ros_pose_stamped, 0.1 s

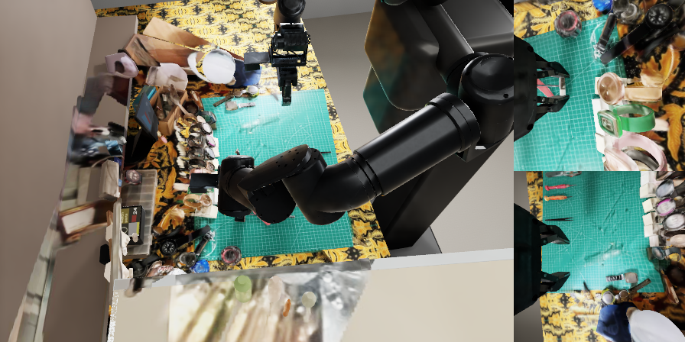R 190 -258 120, 0 0 -100, -12 -99 0, 60. L 383 68 19, 0 0 -100, -27 -96 0, 39. Camera 430 585 1040, -9 -53 -84, -98 18 0
right_pose: {position: {x: 0.1902, y: -0.2576, z: 0.1204}, orientation: {x: -0.998, y: 0.059, z: 0.000, w: 0.001}}
right_gripper: {position: 0.0595}
left_pose: {position: {x: 0.3830, y: 0.0681, z: 0.0191}, orientation: {x: 0.991, y: -0.134, z: 0.000, w: 0.002}}
left_gripper: {position: 0.0386}

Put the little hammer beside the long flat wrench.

right_pose: {position: {x: 0.1900, y: -0.2576, z: 0.1205}, orientation: {x: -0.998, y: 0.059, z: 0.000, w: 0.002}}
right_gripper: {position: 0.0601}
left_pose: {position: {x: 0.3826, y: 0.0689, z: 0.0349}, orientation: {x: 0.991, y: -0.135, z: 0.001, w: 0.001}}
left_gripper: {position: 0.0000}
